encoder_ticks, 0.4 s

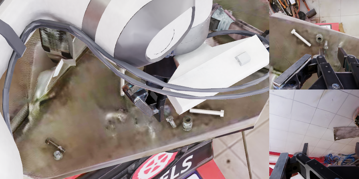R joints -1 -63 -9 -159 -5 126 -6, 351 -437 -99, 49 1 -87, 0 100 1, 88. L joints 6 -8 -15 -87 -2 80 -75, 486 289 42, 1 -1 -100, -92 40 -1, 31. Camera 13 55 810, 50 31 -81, 53 -85 1
2034,1326,1945,237,1993,3483,1981,88,2121,1961,1876,1057,2028,2963,1192,31

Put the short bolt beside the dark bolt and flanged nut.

2034,1326,1945,237,1993,3483,1981,88,2115,1978,1875,1076,2034,2957,1243,31
